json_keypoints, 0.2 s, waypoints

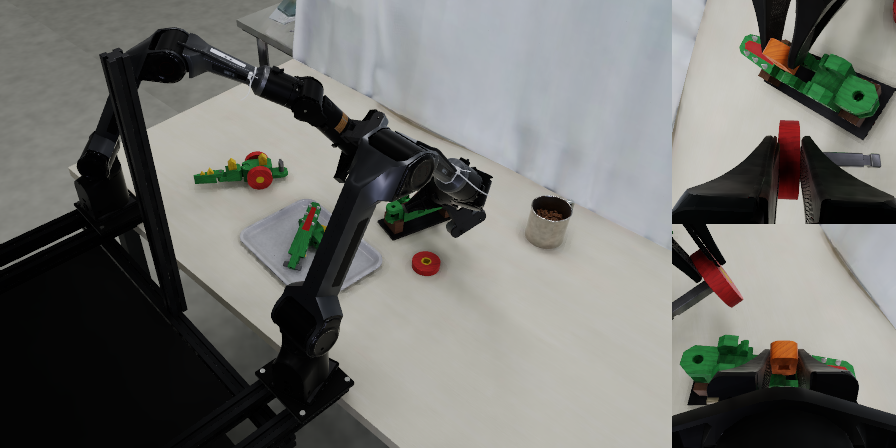R 459 -173 86, 38 69 -62, 93 -31 22, 23. L 406 -83 129, 51 -39 -76, -86 -22 -46, 14. Camera -424 -796 967, 52 52 -68, 71 -70 0
{"right": {"points": [413.6, -255.7, 160.8, 438.8, -166.7, 81.3, 478.8, -180.1, 90.8]}, "left": {"points": [345.1, -36.2, 220.8, 392.0, -87.2, 121.4, 421.0, -79.6, 136.9]}}

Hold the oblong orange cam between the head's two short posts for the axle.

{"right": {"points": [414.2, -255.3, 156.2, 449.1, -169.7, 79.0, 467.6, -175.9, 83.1]}, "left": {"points": [345.2, -36.1, 220.9, 398.0, -85.6, 124.6, 415.2, -81.1, 133.8]}}
